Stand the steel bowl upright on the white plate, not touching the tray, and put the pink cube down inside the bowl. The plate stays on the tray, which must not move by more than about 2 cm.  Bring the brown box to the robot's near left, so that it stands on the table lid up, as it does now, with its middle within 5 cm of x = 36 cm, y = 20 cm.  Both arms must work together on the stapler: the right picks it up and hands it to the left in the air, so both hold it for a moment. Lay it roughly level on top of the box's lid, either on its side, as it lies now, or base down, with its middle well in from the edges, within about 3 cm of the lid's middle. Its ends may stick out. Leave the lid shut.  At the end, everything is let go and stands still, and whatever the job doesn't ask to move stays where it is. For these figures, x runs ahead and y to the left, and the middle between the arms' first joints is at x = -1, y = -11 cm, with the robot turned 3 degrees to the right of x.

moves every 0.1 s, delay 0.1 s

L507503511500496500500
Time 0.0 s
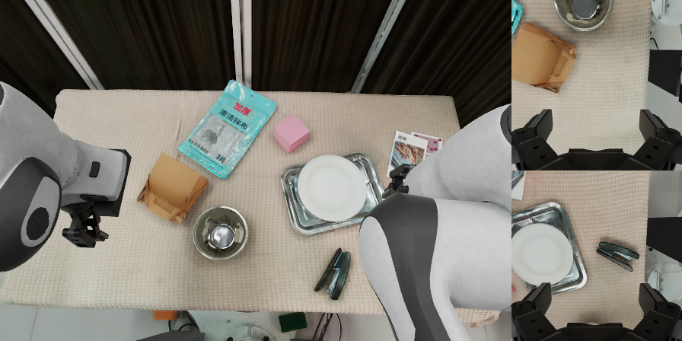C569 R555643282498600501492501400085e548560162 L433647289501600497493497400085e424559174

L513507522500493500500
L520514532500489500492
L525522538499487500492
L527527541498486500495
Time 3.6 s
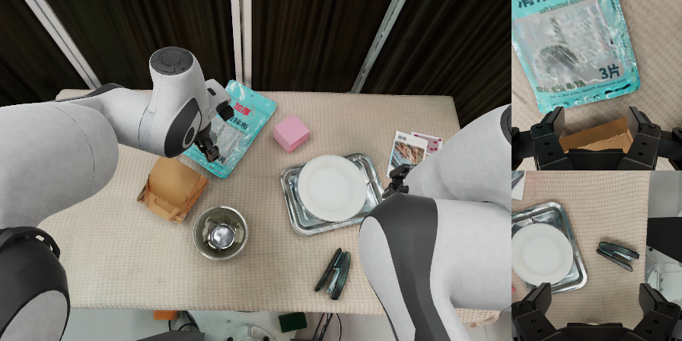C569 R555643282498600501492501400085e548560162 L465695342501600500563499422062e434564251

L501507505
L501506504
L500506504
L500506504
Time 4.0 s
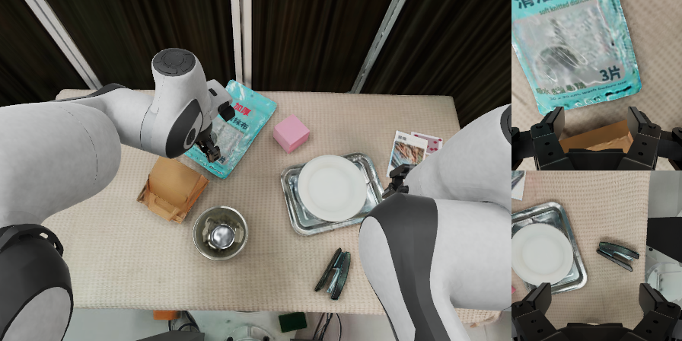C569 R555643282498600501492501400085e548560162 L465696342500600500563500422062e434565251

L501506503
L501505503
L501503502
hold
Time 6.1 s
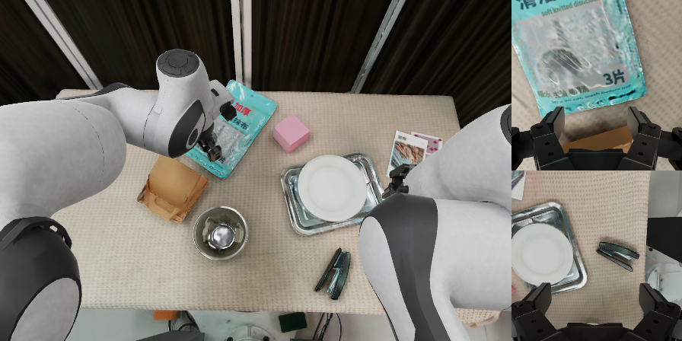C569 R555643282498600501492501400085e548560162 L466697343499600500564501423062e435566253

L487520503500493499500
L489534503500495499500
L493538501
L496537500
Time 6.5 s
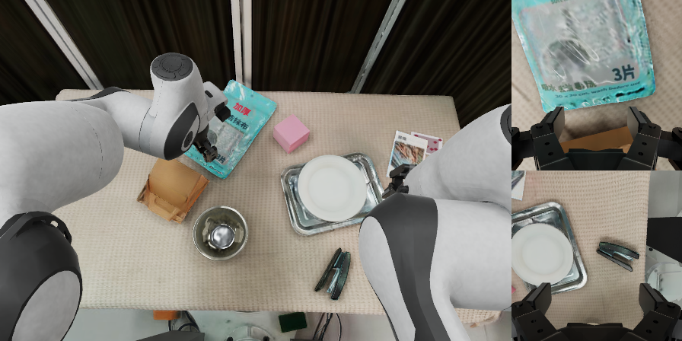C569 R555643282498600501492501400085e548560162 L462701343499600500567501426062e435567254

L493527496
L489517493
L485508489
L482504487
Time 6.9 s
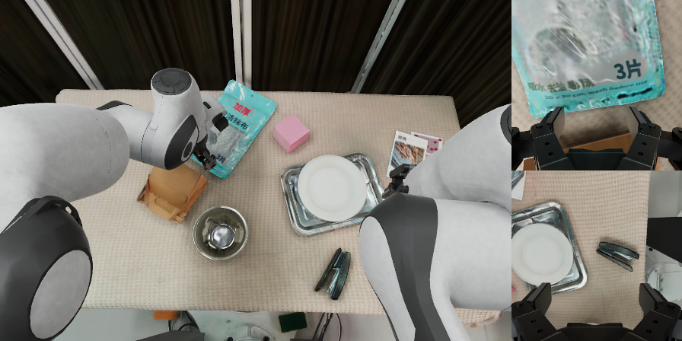C569 R555643282498600501492501400085e548560162 L461709341500600500568500427062e435569257

L476501481
L470498476
L464497470
L461496466
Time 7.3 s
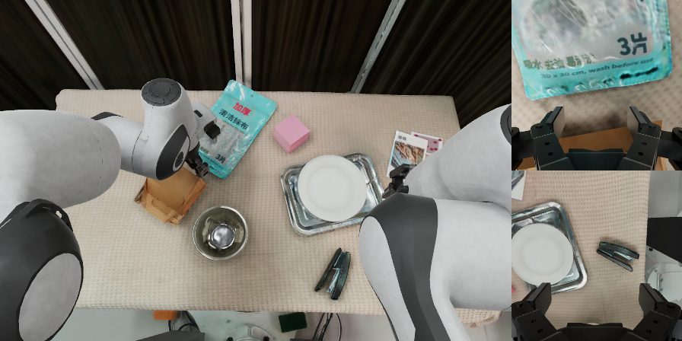C569 R555643282498600501492501400085e548560162 L455710336500600500569500428062e433567255

L470496473
L470496472
L470496471
L476497477
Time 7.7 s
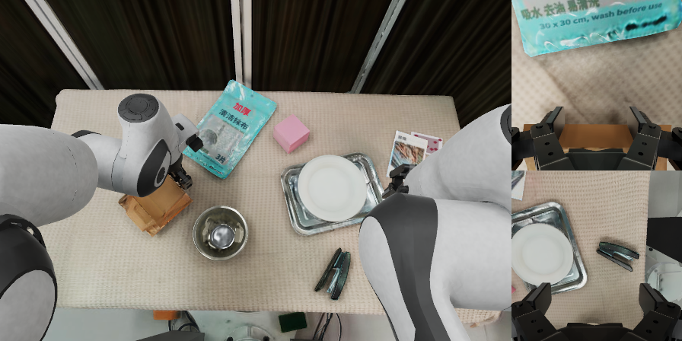C569 R555643282498600501492501400085e548560162 L445710327499600500569500427062e430564250

L473497474
L472497473
L476497478
L476497478
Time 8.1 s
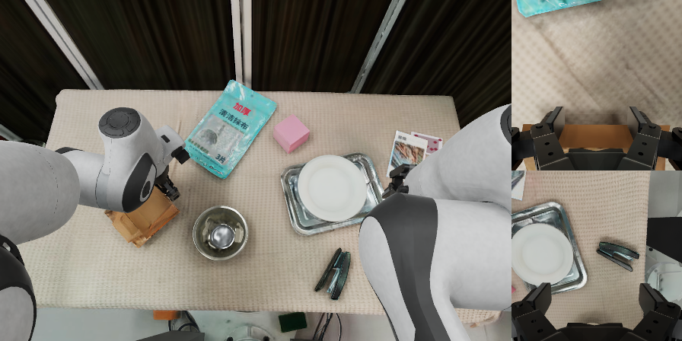C569 R555643282498600501492501400085e548560162 L438710321499600499569500427062e428561246

L478497480
L480497482
L482497484
L486497488
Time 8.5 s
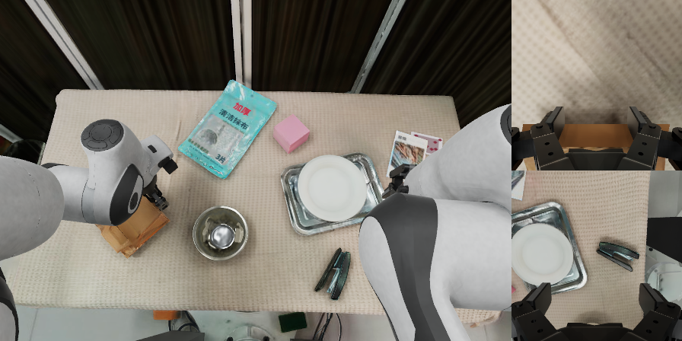C569 R555643282498600501492501400085e548561162 L432710315499600499569500427062e426559242

L488497490
L489498492
L489498493
L489499493
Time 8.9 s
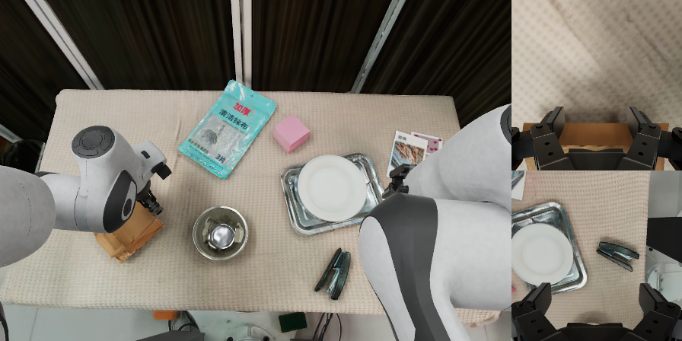C569 R555643282498600501492501400085e548561162 L429709312499600500569500427062e426558240

L489499493
L489499493
L491498495
L493498497
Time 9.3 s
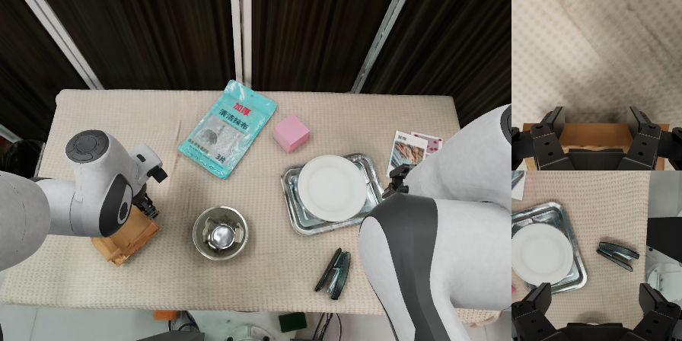C569 R555643282498600501492501400085e548561162 L428710311499600499569500427062e425558239

L495498498
L495498499
L496499500
L496499500
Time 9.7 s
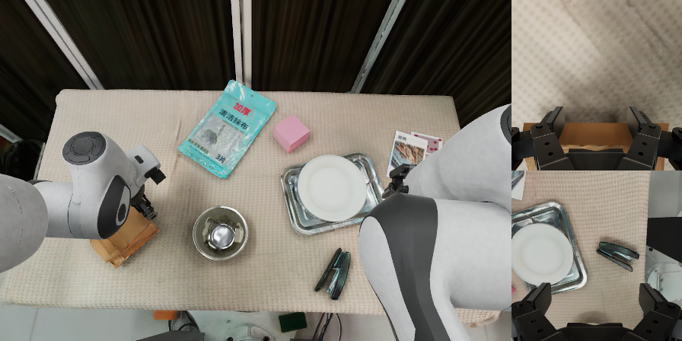C569 R555643282498600501492501400085e548561162 L427709310499600500568500427062e425558239

L497499500
hold
hold
hold
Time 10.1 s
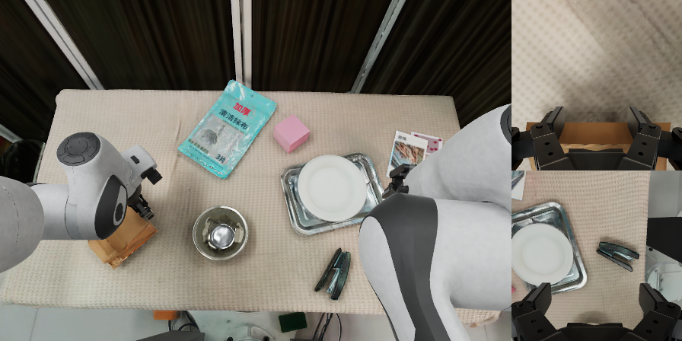C569 R555643282498600501492501400085e548561162 L426709310500600500568500427062e425558238

L502500500
L502500500
L502500500
hold
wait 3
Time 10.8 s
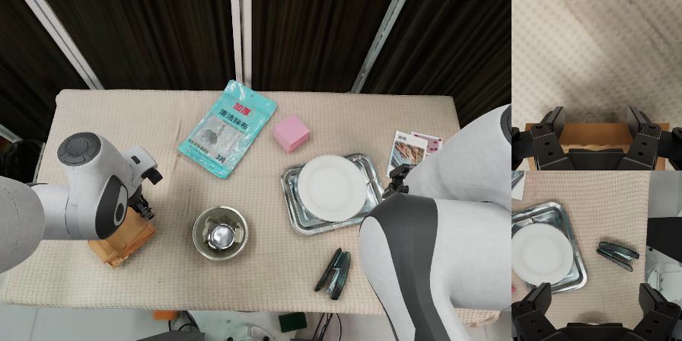C569 R555643282498600501492501400085e549561162 L426709310500600500568500427062e425558238

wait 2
R487503499 L504497504
R474506498 L509494509
R461513497501499500490 L511487511
R454520496501500500490 L512480513
R452525495502500500494 L512475512
R465522495 L510478509
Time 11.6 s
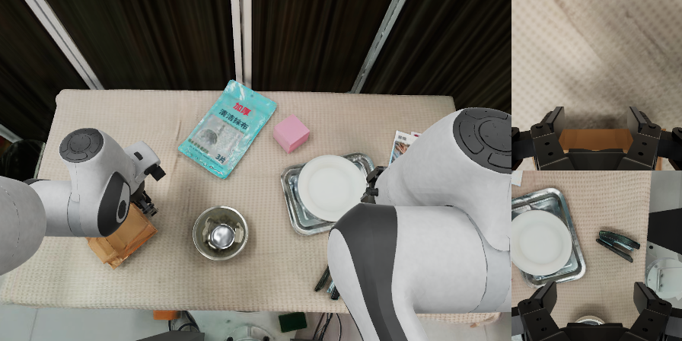C569 R545645282499600502494502400075e549561162 L428706312501600502567501426062e426557236

R467522495501501501495 L505474505497501501500
R466523496501501501495 L501471502497503501500
R461526497 L497467501497505500500
R467523497 L497472501498505500500
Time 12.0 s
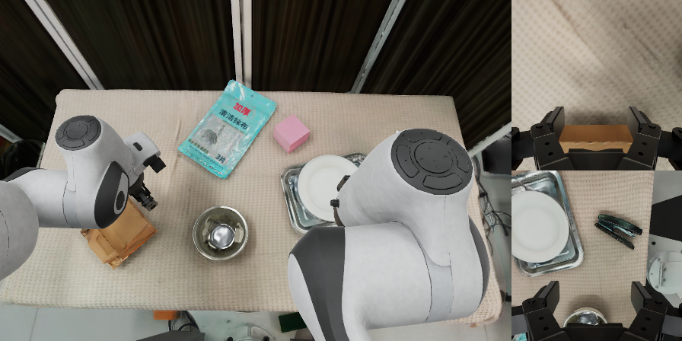C569 R534650281499600503495503400070e549560162 L429699314500600502566501425062e426555231

R466525497501501500494 L494473500498508500510
R465527498501501501494 L491473499497511500510
R460530498 L488472499497514500506
R468525497 L489477500497511500500
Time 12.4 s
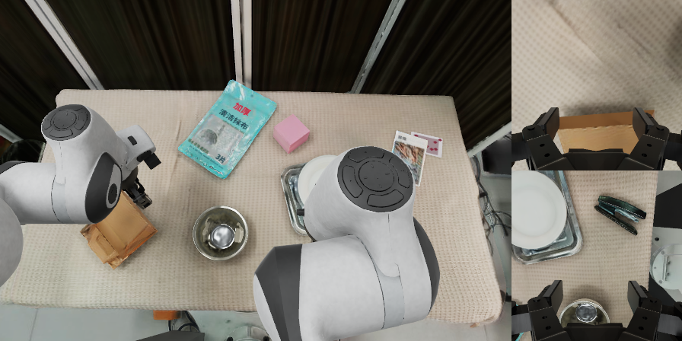C569 R524656280500600505496505400064e549559165 L428691314500600502560502420072e427553224

R467526497500501500494 L487475500498511500508
R466527498500501500494 L486473500498512500509
R461531498 L484469500497514500507
R468527497 L487474500497511500500
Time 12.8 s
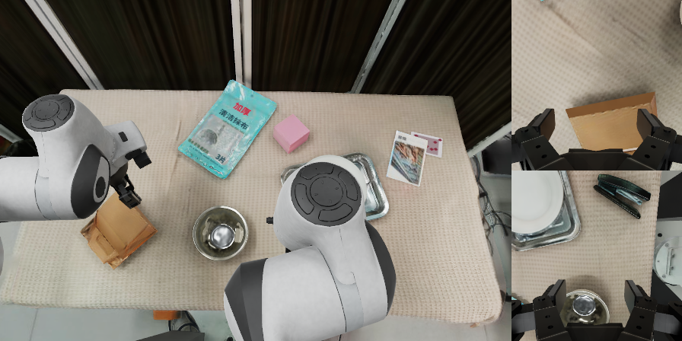C569 R514662279500600506497506400058e548557169 L425684314500600502550502413080e427552218

R467528497500501501494 L488476500498510500504
R466529498500501501494 L490479500498509500500
R462532498 L490480499497509500500
R468527497 L491484499497507500500
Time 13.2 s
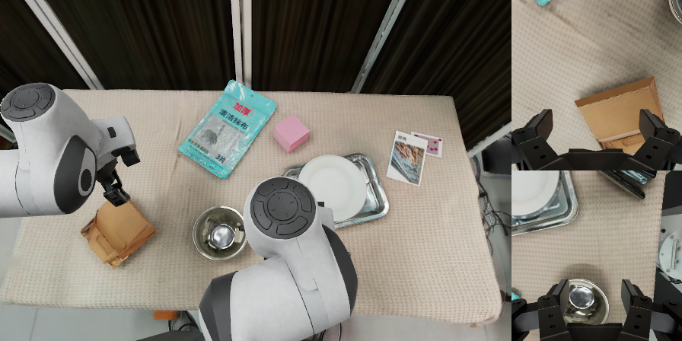C569 R504669279501600507498507400052e546555176 L422678314500600502541502409084e427552213

R467529497 L493489500497505500500
R464529499499501502500 L494494500497503500500
R460532500 L495496500497502500500
R466527500 L496497500497501500500
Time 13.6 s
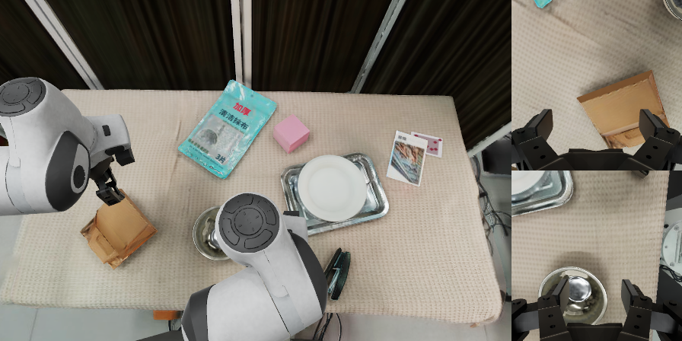C569 R494677277500600508498508400052e543554184 L421675314500600502536502407084e427552211

R467530500499501500500 L496497500
R470530502 L496498501
R471531503 L498499502
R473529503
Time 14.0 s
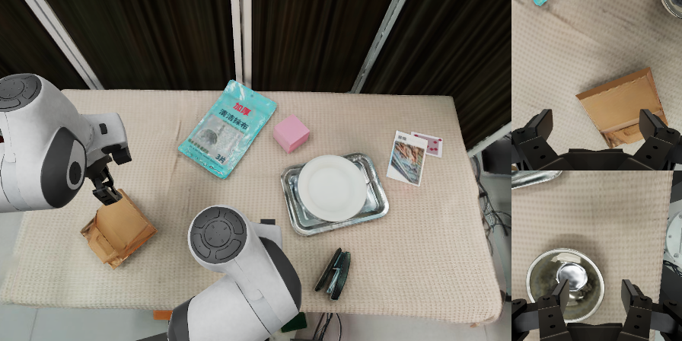C569 R486684276501600509498509400052e540553193 L420674314500600500536500407084e426552211

R479524504499501501500 L501502501
R484521505 L501503501
R488519504 L501503501
R490518504 L500502501
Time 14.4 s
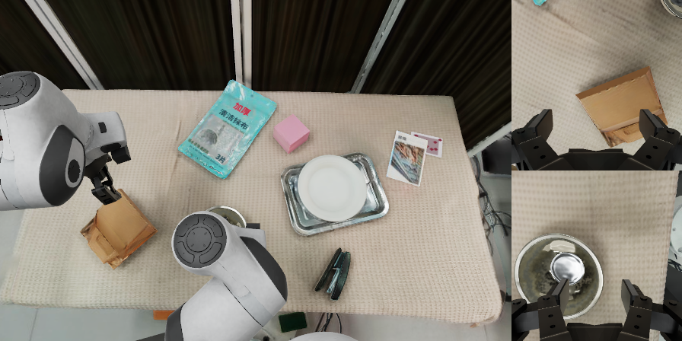C569 R480690276501600509499509400052e538553202 L420674314500600500536500407084e426552212

R491516503
R492515503
R492514502
R492514502
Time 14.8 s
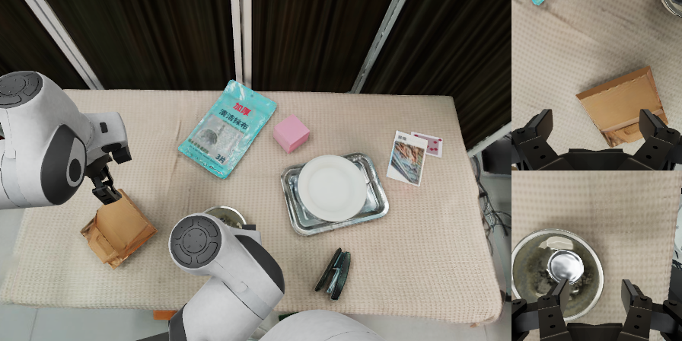C569 R479693276501600509499509400052e537553208 L420675314500600499535499406084e426552212

R493513502
R494511502
R495508502
R496506502
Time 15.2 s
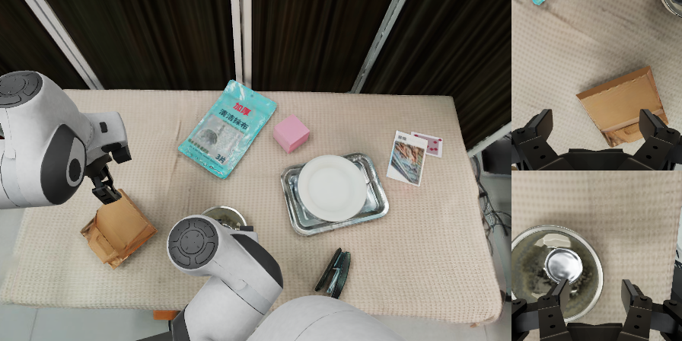C569 R477696276501600509499509400052e536554211 L420675314500600499535499406084e426552212

R497505502
R497504502
R498504502
R498504502
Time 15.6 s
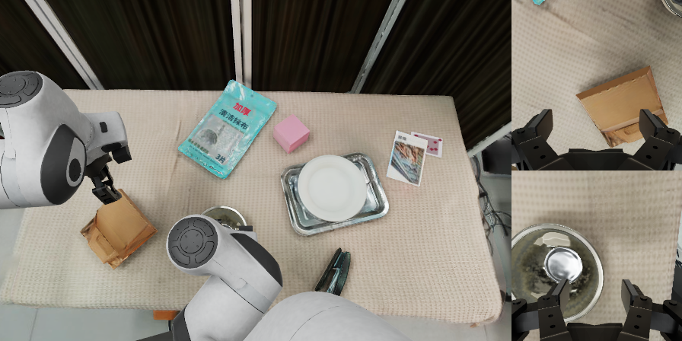C569 R477696276501600509498509400052e536554212 L420675314500600499536499407084e426552212

R499503501
R499502501
hold
hold
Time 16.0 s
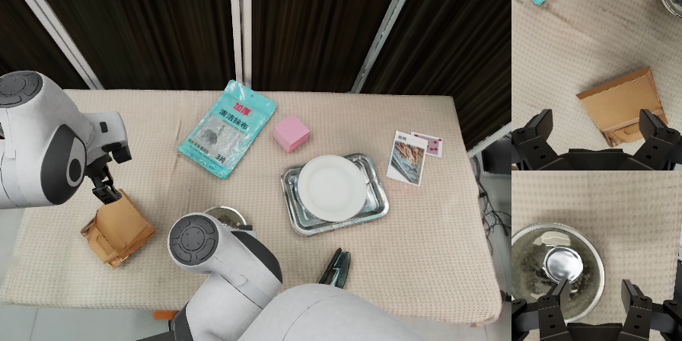C569 R477697277500600508498508400052e536555214 L420675314500600499536499407084e426552212

hold
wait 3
R499504501
R497509503
R497516503
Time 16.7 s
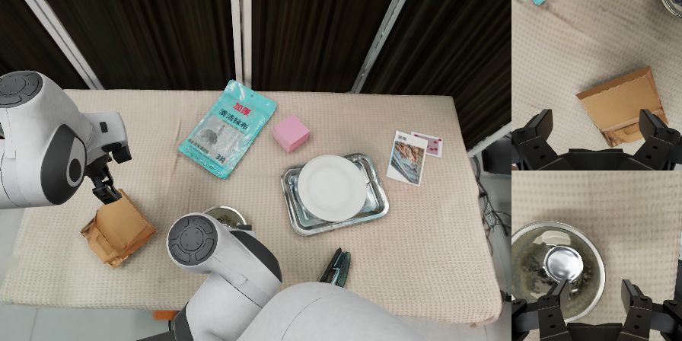C569 R476697277500600509498509400052e536555215 L420675314500600499536499407084e426552212

R497521502
R498524501
R498525501
R498523500
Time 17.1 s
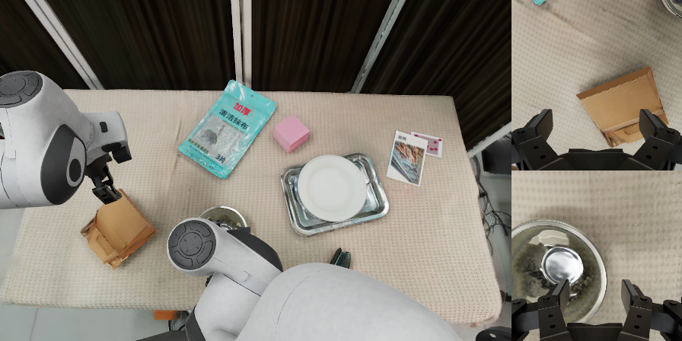C569 R476703277501600510498510400052e536557222 L420674315500600500536500407084e426552212

R497521500
R497517499
R497513499
R497508499
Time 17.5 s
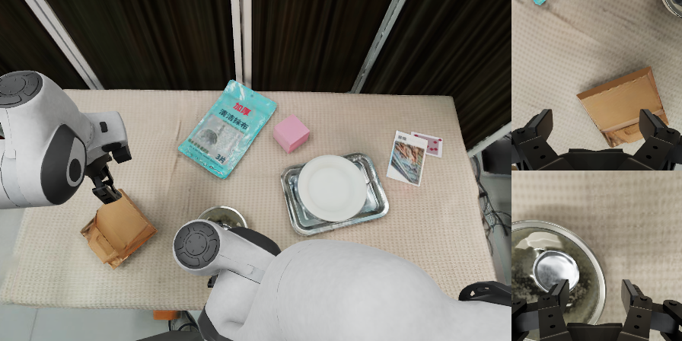C569 R476707277500600508498508400052e536559228 L420674315500600500536500407084e426552212

R498504500
R498502501501499500460
R499501502501499500460
R499501501500499500460
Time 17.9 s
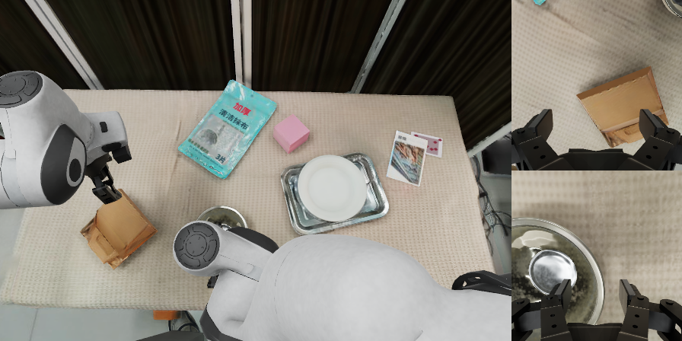C569 R476709277500600508498508400043e535559230 L420674315500600500536500407084e426552212

R500501500500500500463
R500501500500500500472
R500501500500500500482
R500501500500500500490
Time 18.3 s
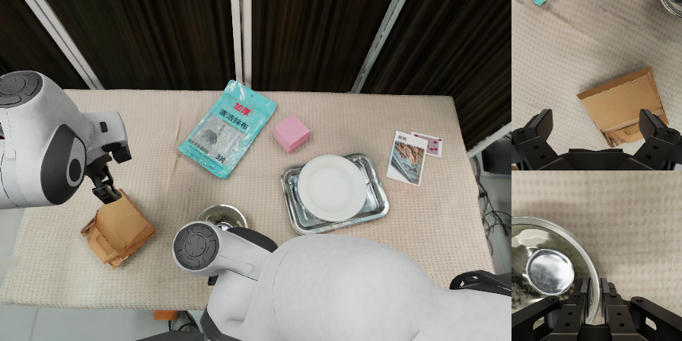C569 R476709277500600509498509400010e535560230 L420674315500600500536500407084e426552212

R500501500500500500490
R500501500500500500490
hold
hold
hold
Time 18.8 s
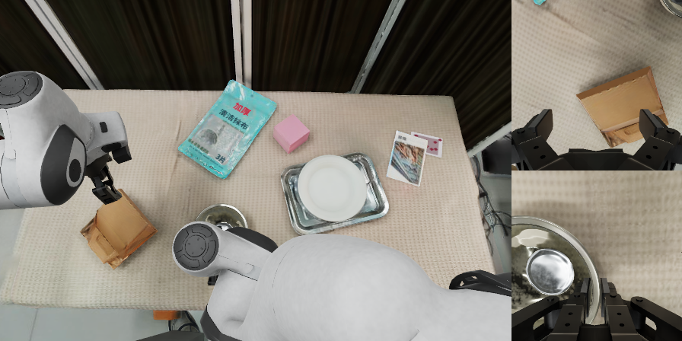C569 R476709277500600509498509400010e535560230 L420674314500600500536500407084e426552212

hold
R500490499
R500479499
R513464505
R529452511
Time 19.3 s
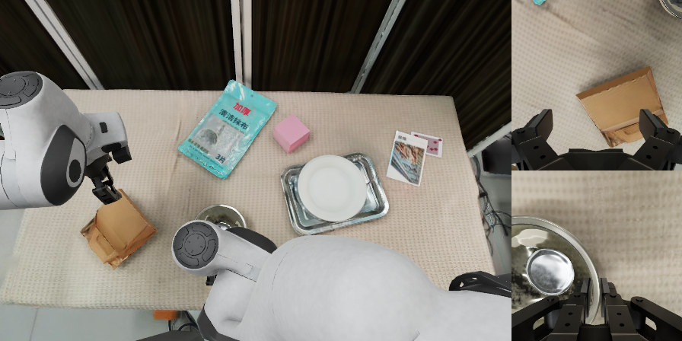C569 R474707277498600507497507400010e536558227 L420674314500600500536500407084e426552212

R546454516502498497490
R557463516503498496490
R559473512503498496490
R558482510502498496490
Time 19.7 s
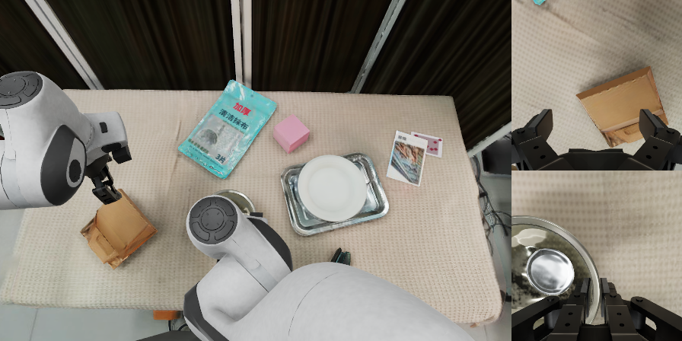C569 R484696284498600508496508400010e538555216 L420674314500600500536500407084e426552212

R557486510501498497490
R555488510500498497490
R554489510
R553490511
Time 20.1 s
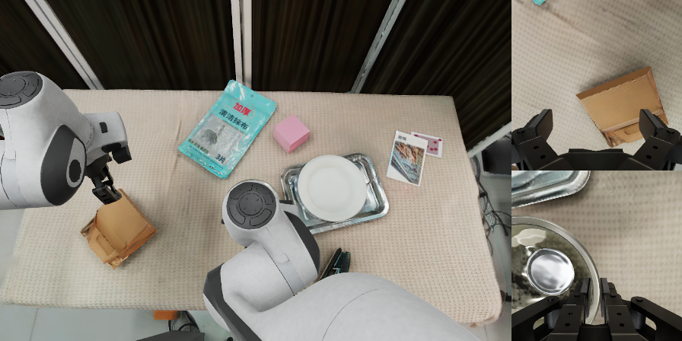C569 R497694289499600508497508400010e540553211 L420674314500600500536500407084e426552212

R551491510
R551492510
R550493510
R549493509
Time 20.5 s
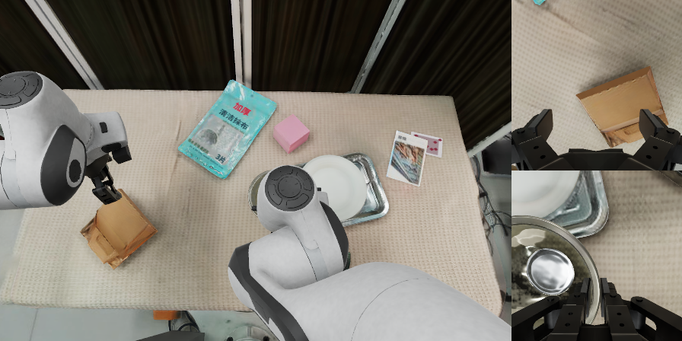C569 R511694295500600508497508400010e542553211 L420674314500600500536500407084e426552212

R548494510
R548495510
R546496510
R544498511
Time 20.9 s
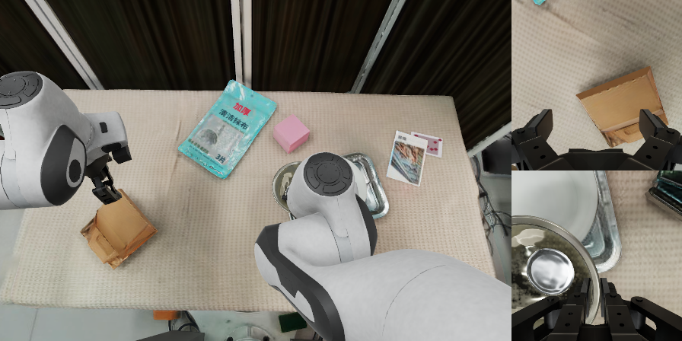C569 R526693300501600508497508400010e545553212 L420674314500600500536500407084e426552212

R540500512
R534501512
R528501512
R520500511
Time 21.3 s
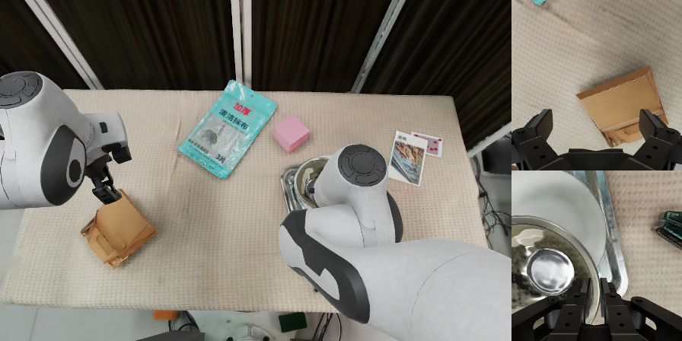C569 R538694302501600508496508400010e547553214 L420674314500600500536500407084e426552212

R515501509
R512501508
R511501507
R511501507
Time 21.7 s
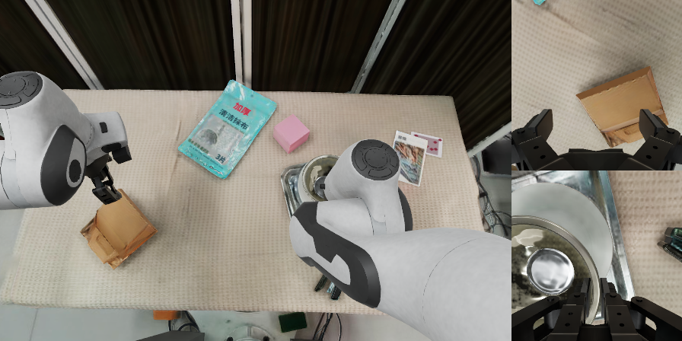C569 R542695305501600507496507400010e548554217 L420674314500600500536500407084e426552212

R511500507
R511500507
R511500506
R509499505
